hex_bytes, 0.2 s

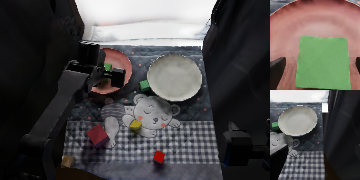R 244 421 121, -2 65 76, 100 2 1, 86. L -117 654 393, 13 78 62, 98 0 -20, 86. Camera 702, 0 90 44, 100 0 0

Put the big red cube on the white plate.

7976AF86386A7E379F0007DD7F36B0800800800000
